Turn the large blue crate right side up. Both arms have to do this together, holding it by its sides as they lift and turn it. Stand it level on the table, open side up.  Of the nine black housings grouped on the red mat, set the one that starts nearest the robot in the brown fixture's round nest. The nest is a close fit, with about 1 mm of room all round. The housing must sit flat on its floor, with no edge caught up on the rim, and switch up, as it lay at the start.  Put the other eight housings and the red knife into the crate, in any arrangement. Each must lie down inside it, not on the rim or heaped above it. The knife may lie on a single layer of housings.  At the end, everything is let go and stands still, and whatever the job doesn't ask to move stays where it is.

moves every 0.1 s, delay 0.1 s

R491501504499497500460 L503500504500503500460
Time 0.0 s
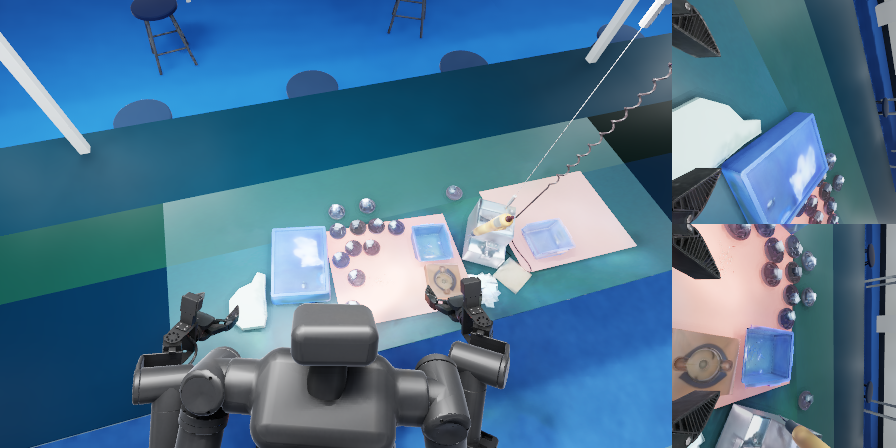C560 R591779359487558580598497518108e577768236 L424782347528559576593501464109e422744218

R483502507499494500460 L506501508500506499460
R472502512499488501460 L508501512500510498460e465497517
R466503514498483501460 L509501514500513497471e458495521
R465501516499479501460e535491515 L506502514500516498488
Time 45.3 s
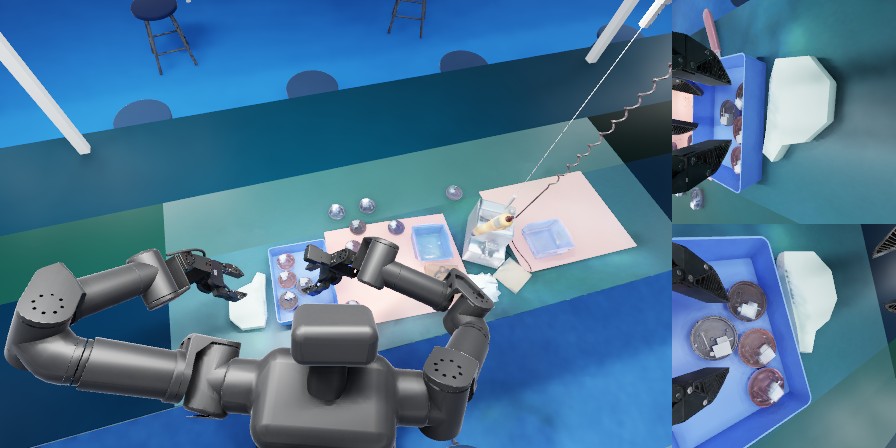C560 R484797368441580506511500599072e590741320 L437780354548587514474499597061e380665290

R544493539501494495500
R547501538501494494500
R546501537501493494500
R539513531500494495500
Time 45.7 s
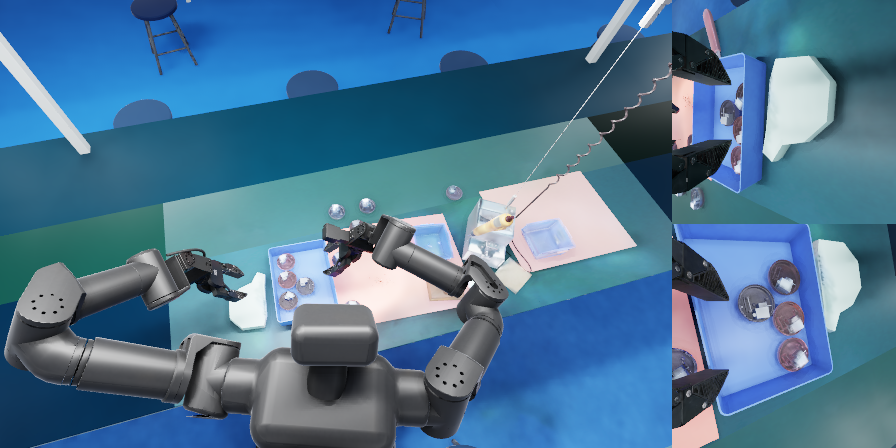C560 R500794383446584501500500600074e595731324 L437780354548587514474499597061e380665290

R533524527500495496500
R518529513500497497500
R506525505
R499514499
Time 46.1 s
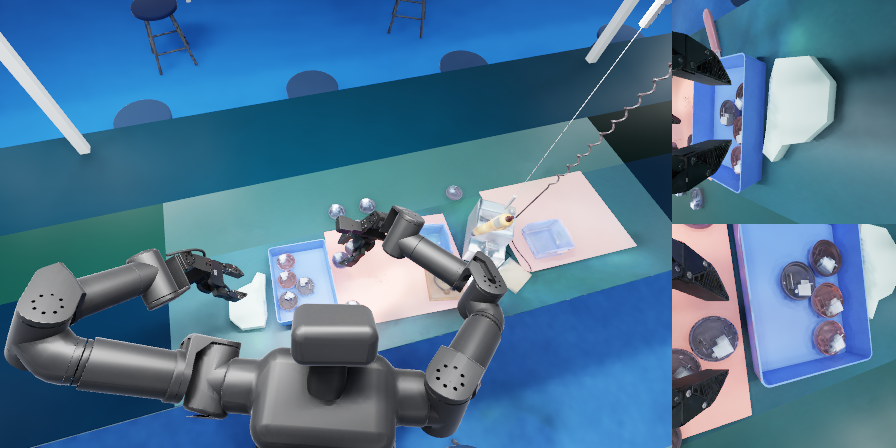C560 R511801392450587498495499600074e594728325 L437780354548587514474499597061e380665290

R500506499e497508498
Re498506499
R498501499
hold
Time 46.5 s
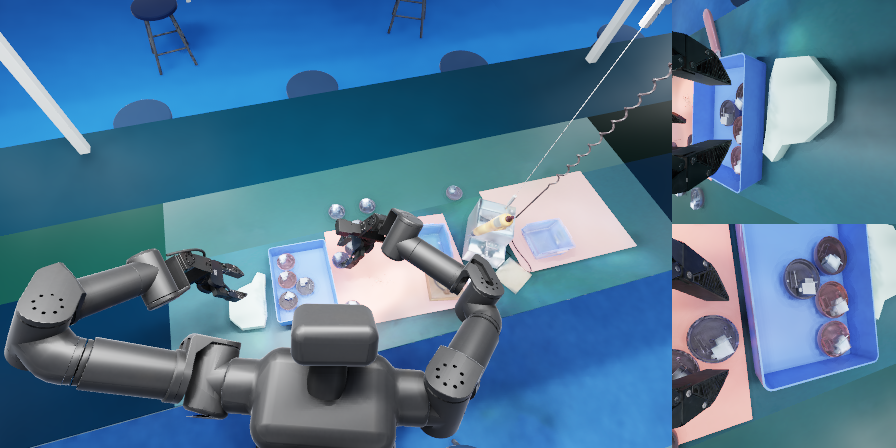C560 R511805392450587498494499600074e593731325 L437780354548587514474499597061e380665290

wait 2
R500510499
R500520497
R499524497
R499522498
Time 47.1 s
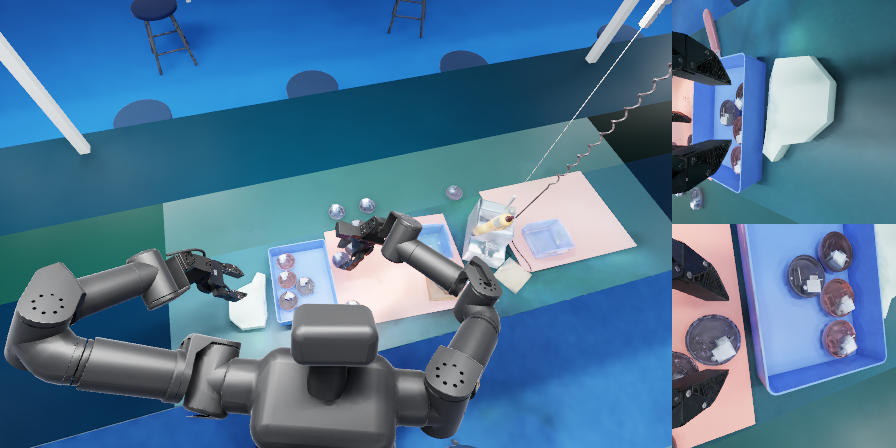C560 R511808391450587499495499600074e593732324 L437780354548587514474499597061e380665290

R499515501
R499511501
R499505501500499500479
R499502500500499500479
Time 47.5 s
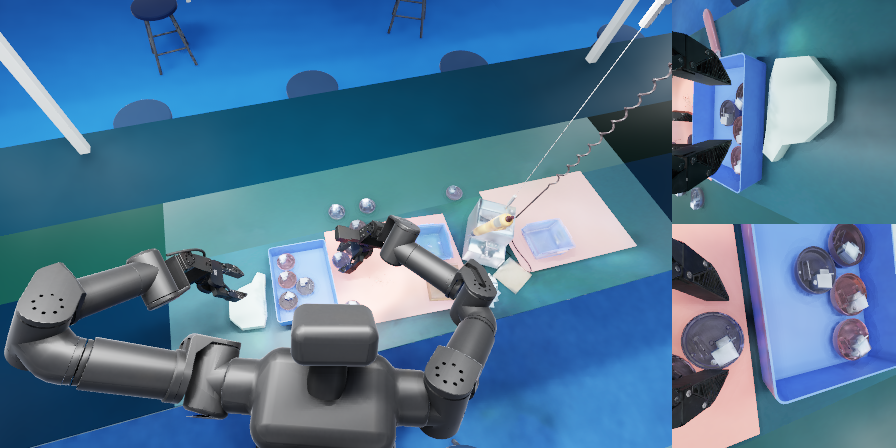C560 R511815391451587498495499600073e591735324 L437780354548587514474499597061e380665290

R499500500500500500483
R499500500500500500491
R500500500500500500491
R500500500500500500491
R500491500
R500482500
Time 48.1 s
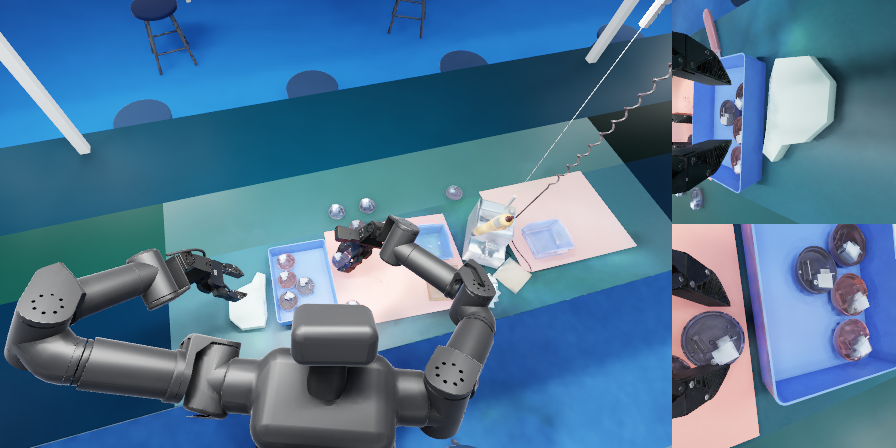C560 R511815391451587498495500600063e591735324 L437780354548587514474499597061e380665290

R500469502501501503490
R500462503502503506490
R499464503504508516490
R496469502505512524490e526521464
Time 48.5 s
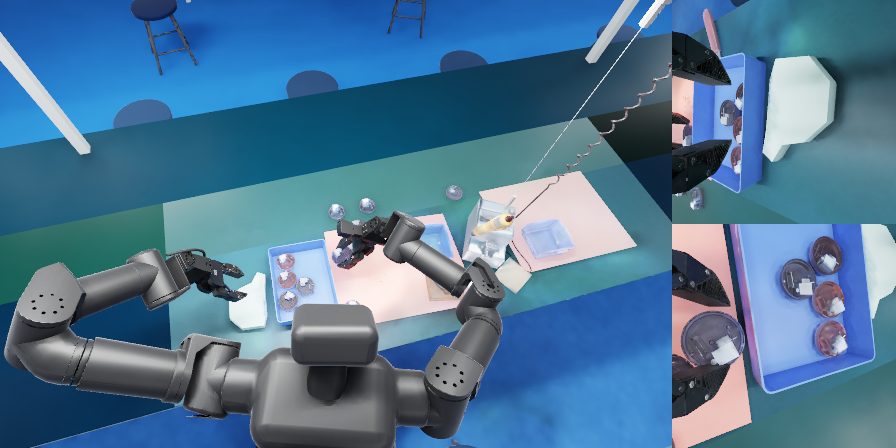C560 R510804391444583501498498600063e595734322 L437780354548587514474499597061e380665290

R494480498501516526490e520529460
R486484496498518527490
R482489497494521523490
R481494497489524519490
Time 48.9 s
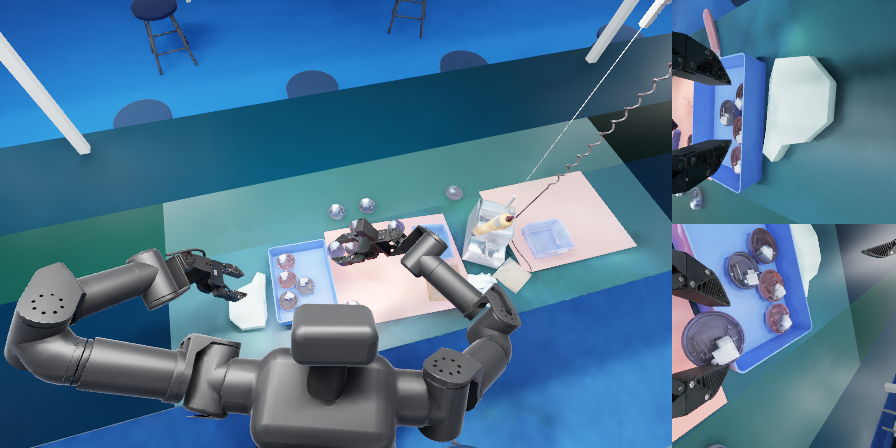C560 R505794392421558517523502597064e602742309 L437780354548587514474499597061e380665290

R477497497485524511490
R474499497483524505490
R470497498485520494490e463521513
R469498498485516486490e445518529
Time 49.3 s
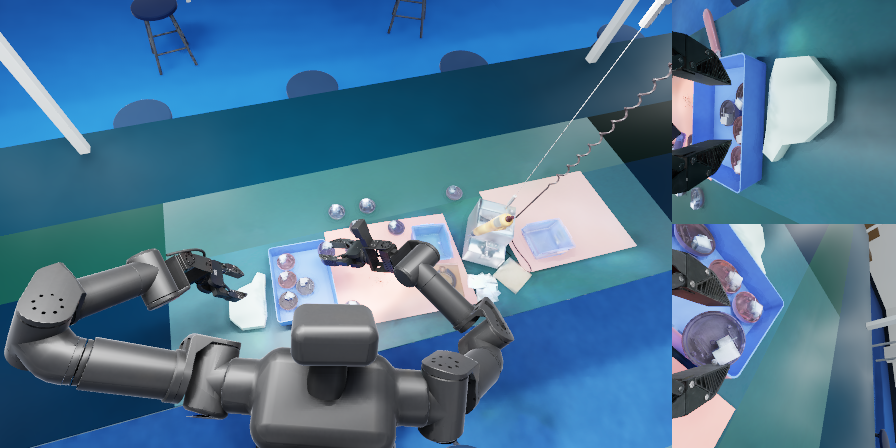C560 R498794392422554533551523583064e599750304 L437780354548587514474499597061e380665290

R465492500491507479490
R467493504496500474490
R471496505500496477490
R474500503501494481490
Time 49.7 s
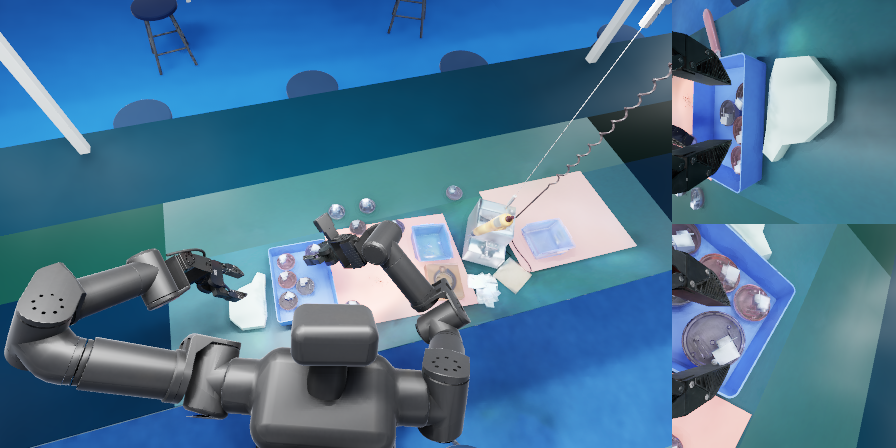C560 R486796390451581534569511572064e573752319 L437780354548587514474499597061e380665290

R484508502501496487490e479480521
R487509501501498494490e495484513
R499508503501501497490
R501503502
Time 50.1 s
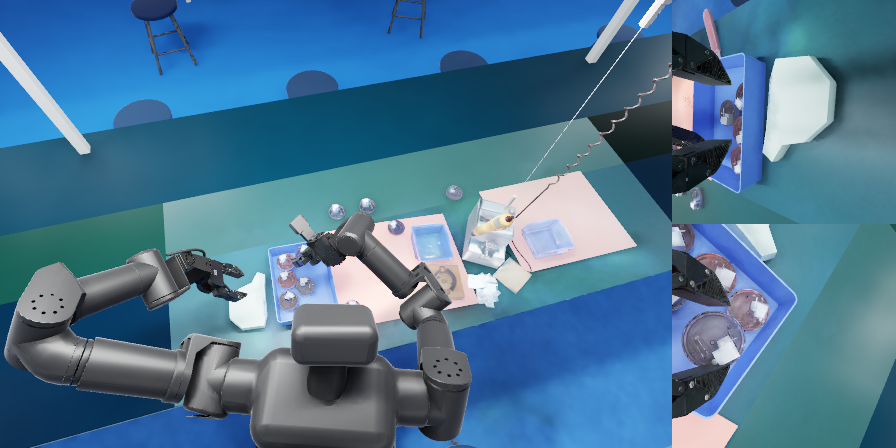C560 R480799390463587533566500575064e562746327 L437780354548587514474499597061e380665290

hold
hold
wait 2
R500507500
R500515498
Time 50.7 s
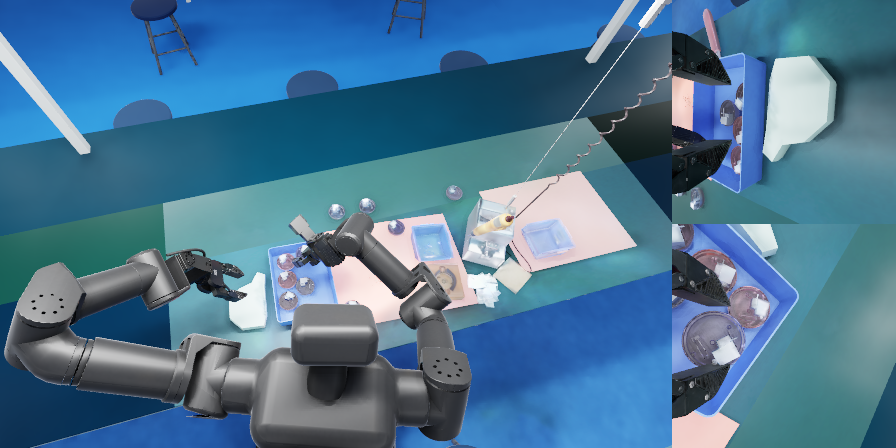C560 R480799391463587534567500574064e563746327 L437780354548587514474499597061e380665290

R502522498
R501523500e511494503
R501522502e510491505
R505520505
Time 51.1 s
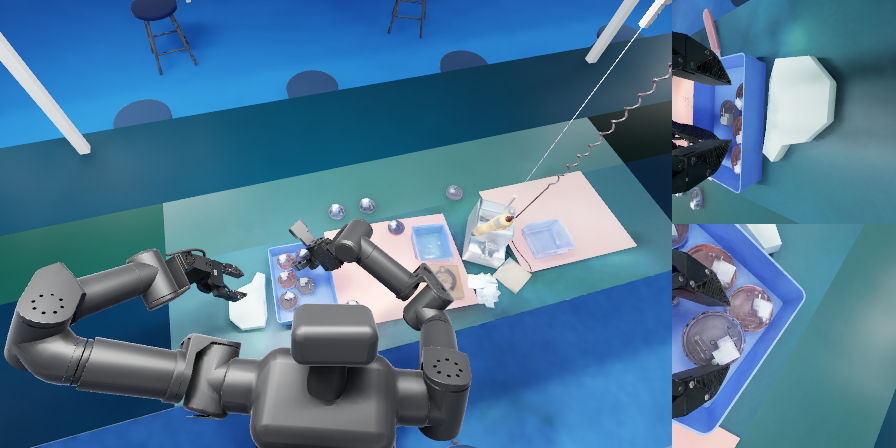C560 R479807390462586533567501574064e565746326 L437780354548587514474499597061e380665290

R502515504
R501513503
R501507502500500499514
R501502500500500500507e502496503
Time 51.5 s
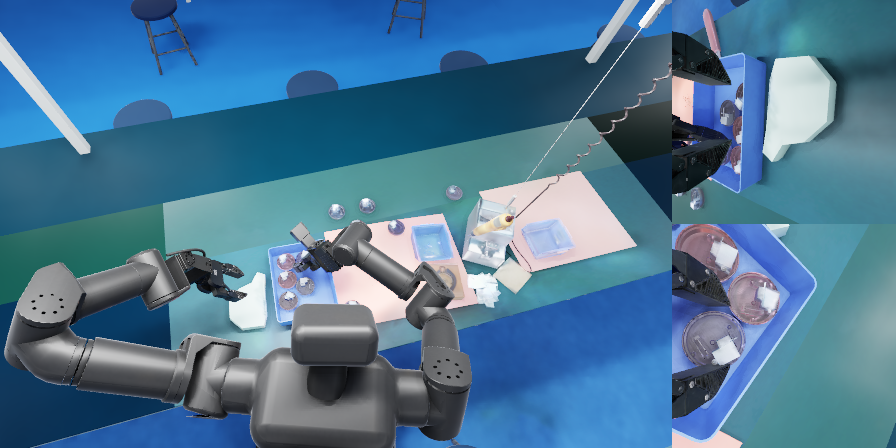C560 R480813392463587533567500574064e566745327 L437780354548587514474499597061e380665290

R500499500500500500505e503496503
R503500502
hold
hold
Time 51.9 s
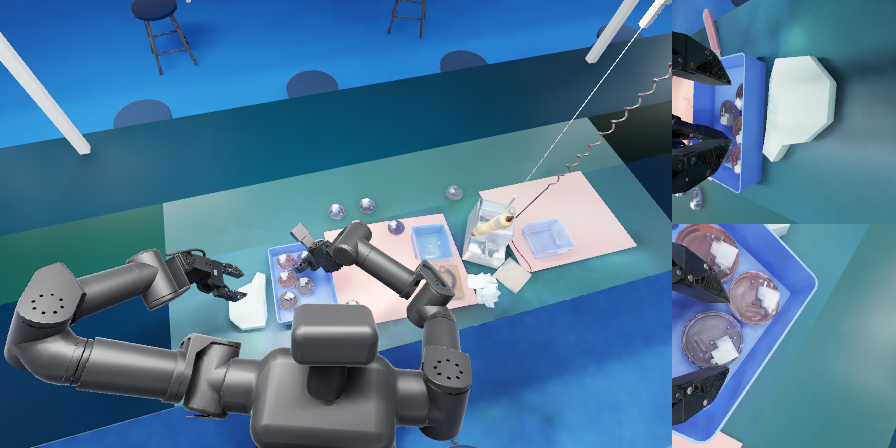C560 R480813392463587533567500574071e566744328 L437780354548587514474499597061e380665290

R500490500
R500480500
R502464502501499501500
R505454503
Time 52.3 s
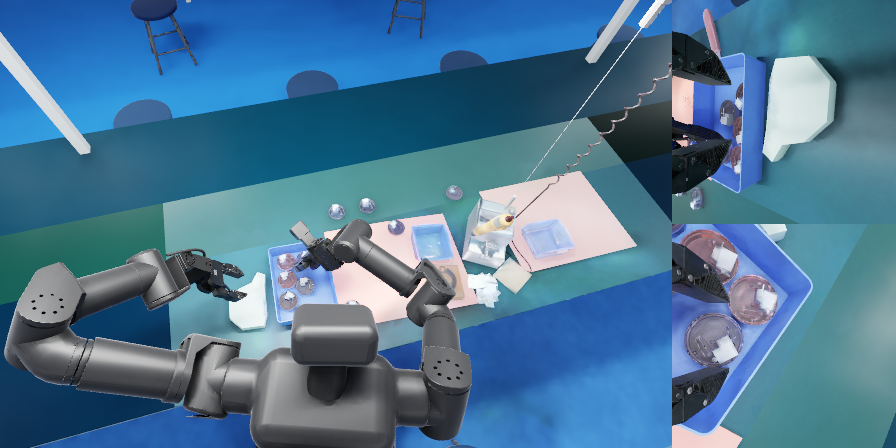C560 R480808391463587533567500574071e567743328 L437780354548587514474499597061e380665290

R525460509503497504504e536479503
R542470514505495508500e558478494
R563488518505496503500
R562496516503497500500
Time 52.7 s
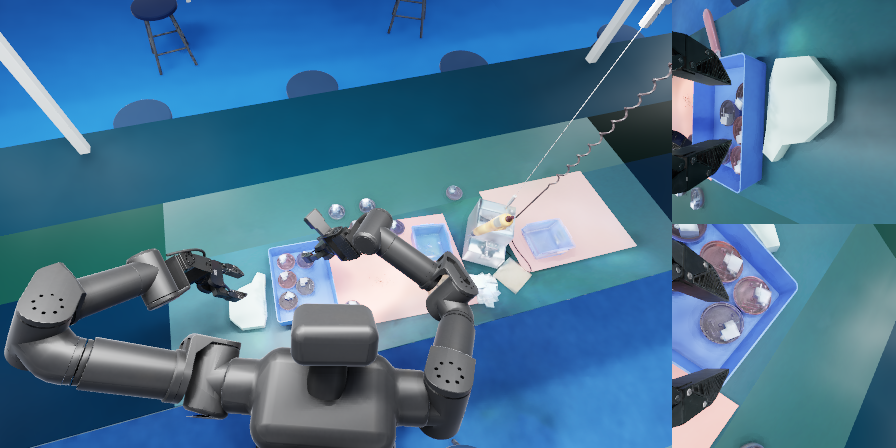C560 R490795395455583533562503578073e580736329 L437780354548587514474499597061e380665290

R561500515501498497500
R563500516500498496500
R554510515
R547521514502500499500e520502483
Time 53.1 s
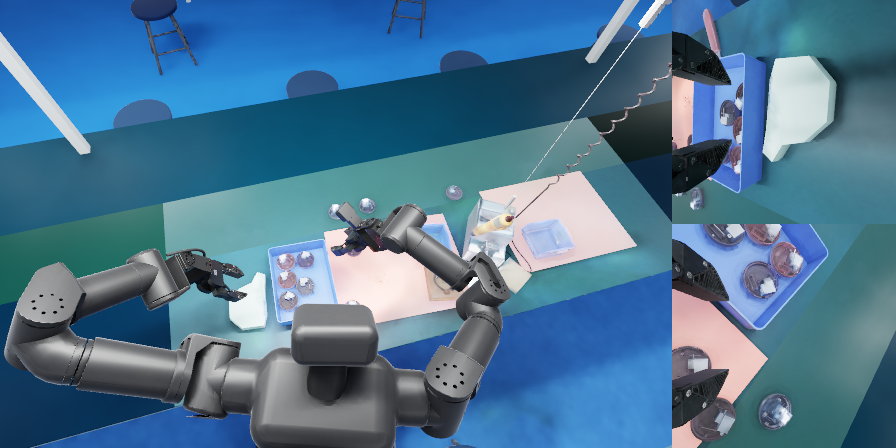C560 R511795401455584532559501581074e594729325 L437780354548587514474499597061e380665290

R527529504e509511486
R510530498
R499517497
R500508498
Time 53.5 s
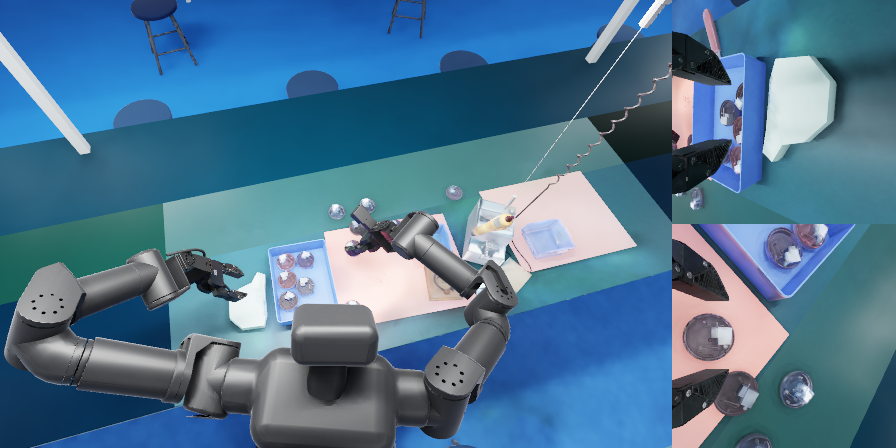C560 R523804405456583534559499581074e599731321 L437780354548587514474499597061e380665290

hold
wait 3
R499510498
R499520496500499501500
R500525496
